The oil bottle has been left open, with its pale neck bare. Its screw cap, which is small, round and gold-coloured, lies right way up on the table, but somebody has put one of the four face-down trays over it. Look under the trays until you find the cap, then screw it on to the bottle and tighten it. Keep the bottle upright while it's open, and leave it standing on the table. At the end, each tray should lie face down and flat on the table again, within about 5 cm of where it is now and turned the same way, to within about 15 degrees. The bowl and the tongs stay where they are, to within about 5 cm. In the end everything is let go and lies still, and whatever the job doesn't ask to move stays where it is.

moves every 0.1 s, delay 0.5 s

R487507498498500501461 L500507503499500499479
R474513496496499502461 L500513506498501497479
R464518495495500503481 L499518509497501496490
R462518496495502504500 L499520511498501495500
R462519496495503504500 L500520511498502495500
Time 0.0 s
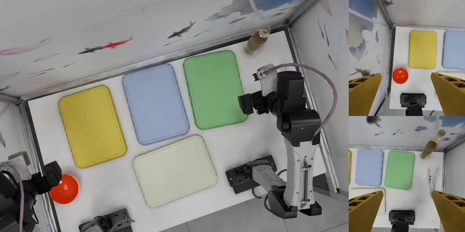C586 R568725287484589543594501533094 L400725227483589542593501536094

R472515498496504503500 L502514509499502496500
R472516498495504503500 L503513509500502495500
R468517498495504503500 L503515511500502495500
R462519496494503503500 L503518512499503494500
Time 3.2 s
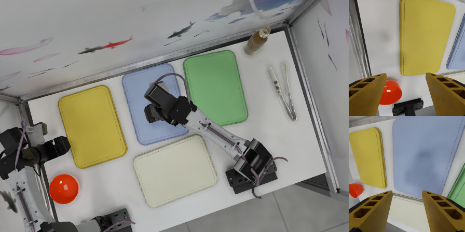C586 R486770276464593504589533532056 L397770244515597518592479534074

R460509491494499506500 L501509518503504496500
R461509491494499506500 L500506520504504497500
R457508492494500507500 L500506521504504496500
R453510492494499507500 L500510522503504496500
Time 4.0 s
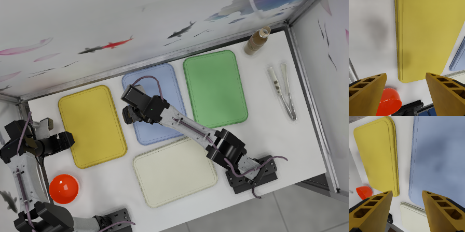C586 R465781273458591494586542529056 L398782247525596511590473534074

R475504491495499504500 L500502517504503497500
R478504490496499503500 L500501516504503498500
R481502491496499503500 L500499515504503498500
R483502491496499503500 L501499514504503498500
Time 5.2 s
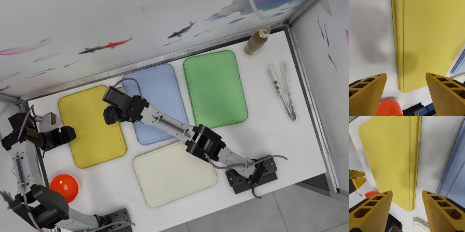C586 R446790272452587486583550526056 L397791251531595506589468533074

R491499493498499502500 L501495512505502499500
R492499493498499502500 L501495512504502499500
R492499493498499502500 L501495512504502499500
R492499493498499502500 L500495512505502499500
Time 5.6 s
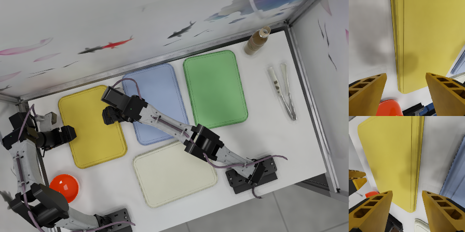C586 R444790271452587485583550525056 L397791252532595506589468533074

R492499493498498502500 L500496511505502499500
R492499493499498502500 L501496510504502499500
R492499493499498502500 L501496510504502499500
R492499493 L501496510504502499500
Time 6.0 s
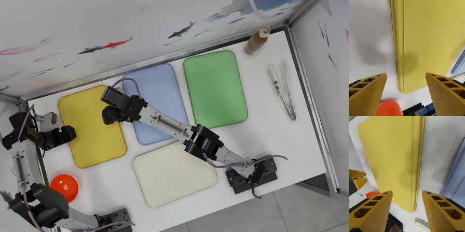C586 R444790271452586485583550525056 L397791252532595506589468533074

R492499493 L501495510504502499500
R492499493 L501495510504502499500
R492499493 L501496509504502499500
R492499493 L501497508503502499500
R493499494 L501497508503502499500
R496499496 L501497508503502500500
R497499499 L501497508503502500500
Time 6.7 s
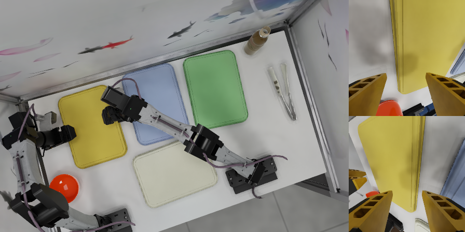C586 R444790271452586485583550525056 L397791252532594507589468532074

R497499499 L501497508503502500500
R497499499 L500497508503502500500
R497499499 L500497507503502500500
R498499499 L500497507503502500500
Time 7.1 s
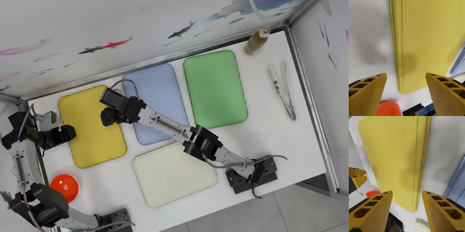C586 R443790270452586484582551526056 L397791253532594507589467532074

R497499499 L500497507503502500500
R498499499 L500497507503502500500
R499510498499500500500 L501506507503502500500
R500519498500500499500 L503514506503502499500
R503526496 L505519502
R506526494499500496500 L507517496498501498500
R507524494499500495500 L508518493497501497500
R504519497500500496500 L507517493498501498500
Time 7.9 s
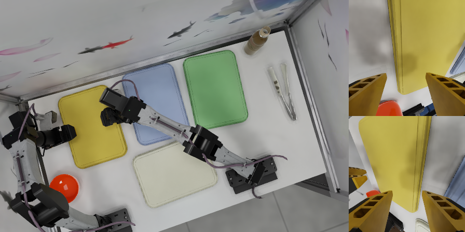C586 R443790270451586484582551526056 L397791253532594508589467531074

R505521498500501496500 L507517493498501498500
R505523498500501496500 L508516492497501497500
R506522498500501496500 L507515493497501498500
R506521498501501496500 L507515493497501498500
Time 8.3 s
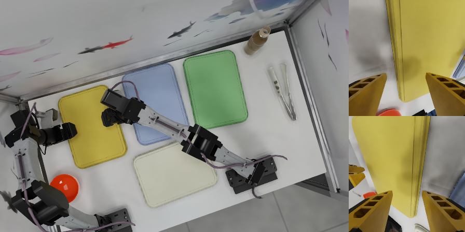C586 R443795269451586484582551526056 L397794256531594511590467529074

R506521498501501496500 L507514493498501498500
R506520498501501496500 L507515492498501498500
R507520498500501495500 L507515492497501498500
R508520497500501495500 L508515492497501497500
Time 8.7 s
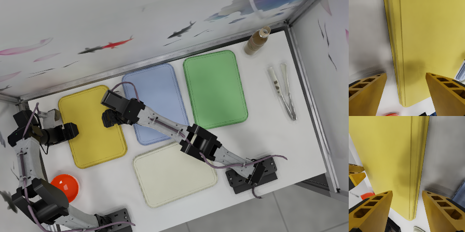C586 R443797269452586484582551526056 L397798256531594511590467528074

R508519497500501495500 L507515492497501497500
R508520497500501495500 L507515492497501497500
R508520497500501495500 L507515492497501497500
R508520497500501495500 L507515492497501497500
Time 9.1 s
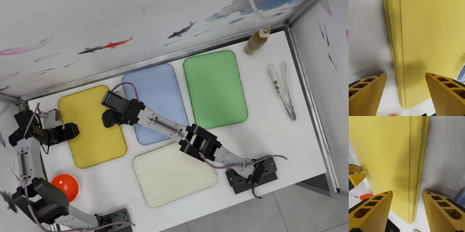C586 R442799269451586484582552526056 L398798256531595511590467528074

R509520497500500495500 L507515492497501497500
R509520497500500495500 L507514492497501497500
R505516497499500493500 L508511494496501497500
R501512497499500492500 L509507496496501496500
R497511497499500494500 L512507498496501495500
R495510496 L515507501497501495500
R495509495500500498500 L518507501498501495500
R497508495500499498500 L519507501498501494500
R494506491499499500500 L522506500498500492500
R491503488499498501500 L524505500499500491500
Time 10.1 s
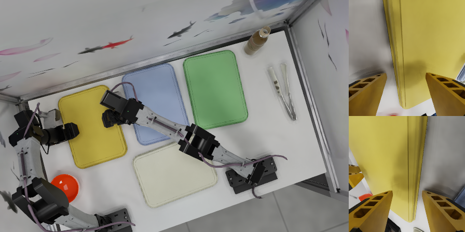C586 R442799269454587483583549525056 L398798256531595511590467528074

R488501484498497503500 L526504502499500490500
R485497481498496504500 L531503502500501488500
R483494478497495505500 L534501504501501486500
R481491476497494507500 L536500505501501485500
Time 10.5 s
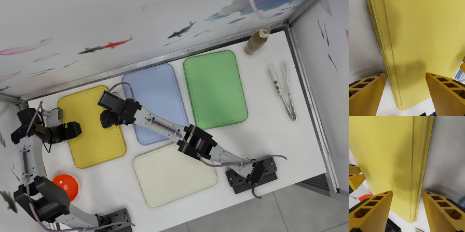C586 R441799268455587482583549526056 L400798257532594510590466526074

R480488476497494508500 L536499506502501485500
R480485476497494509500 L536497507503501486500
R482480481498495509500 L530494506502501488500
R484477485498496509500 L526491505502500490500
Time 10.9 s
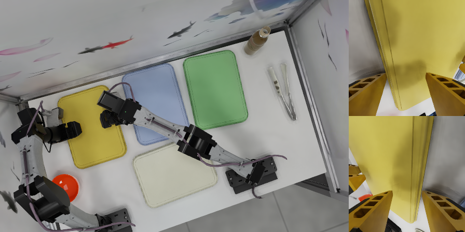C586 R441799268455588482584548526056 L400798257533594510590466526074

R483470484498496510500 L525486506502500490500
R483464484498495510500 L526482506503500490500
R482457484498495512500 L525476508503501490500
R481448485498495514500 L524471510505501490500
R481443485498495515500 L523467512506501491500
R481436485498495516500 L523465512507501491500
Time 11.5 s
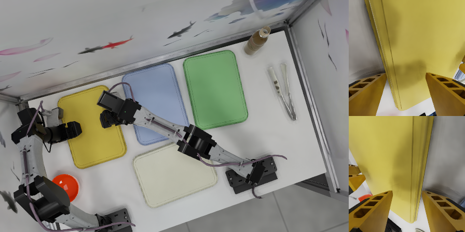C586 R441799268455588482584548526056 L400798257533594510590466526074

R482428486498495517500 L523460512507501492500
R481429487499496517500 L522464513508501492500
R480433488499496517500 L522469513509501493500
R481429488499496517500 L522465512508501492500
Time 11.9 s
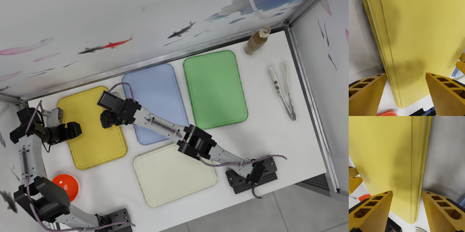C586 R441799268456588482584548525056 L401796256534594507590466527074

R486430484500495514500 L530464507507501491500
R485432484500495514500 L529467509508501492500
R488433481501495512500 L535468506509501491500
R494435476502495510500 L543468499507500490500
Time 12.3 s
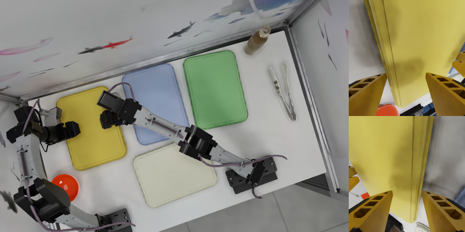C586 R441796267455587481584549525056 L401791257534594506590465528074

R501435471503495509500 L553467492506500489500
R508437467503495511500 L560470487506500488500
R513443463501494512500 L565473485506500487500
R506451466500494513500 L559478489505500486500
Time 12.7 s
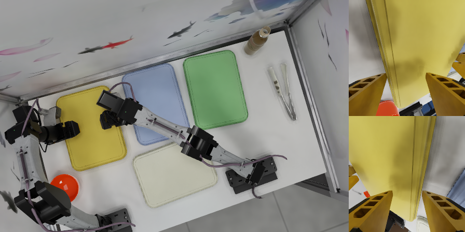C586 R443791266456588479584548524056 L402787257534594507590465527074

R508458465499494513500 L560482487504500486500
R511463464499494513500 L563485484504500485500
R514464461498494512500 L566485482504500485500
R515463462498494513500 L566483481504499485500
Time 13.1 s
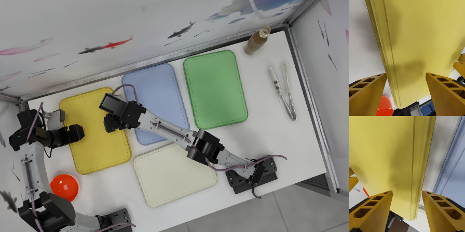C586 R449785263460590482586544526056 L409782253533594509590466526074

R516465463498494514500 L566483480504499485500
R519467461498494513500 L568484477503499485500
R507467468498494513500 L556485485503499485500
R506468469498494513500 L555485484503499485500
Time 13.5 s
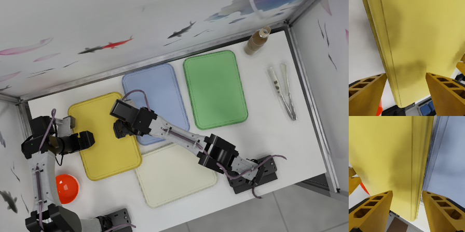C586 R459783258460590482586543526056 L419781247533594508590466526074

R510470468498494514500 L557487482503499485500
R518471463497494513500 L565486475502500484500
R507469469497494513500 L553485483502500484500
R506470471497494513500 L552486483502499485500
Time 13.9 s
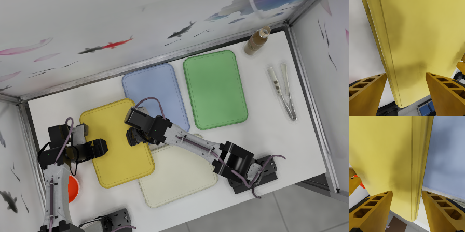C586 R471782251460590483586543527056 L431780240532594509590467527074

R510473469497494513500 L556488480502499485500
R519474464497494513500 L563487474501500485500
R506472471497494514500 L550486481501500485500
R506473472497495514500 L549486482500499485500
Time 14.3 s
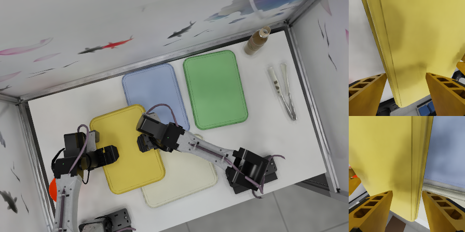C586 R481781246460590483586543528056 L441779234532594509590467527074

R510476471497495513500 L553487479500499486500
R519477466497494513500 L560487474500499486500
R506475474497494513500 L548486481500499485500
R506476474497495513500 L547486481500498485500
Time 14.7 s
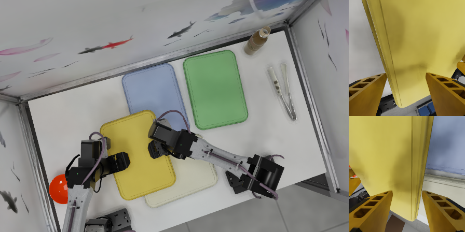C586 R491781240461590482586543528056 L451779228531594510591467527074

R511479472497495513500 L551487479500498486500
R520480467496495512500 L558486474500499486500
R508478474496495513500 L546485481499498486500
R506480475496495512500 L543487483499497487500
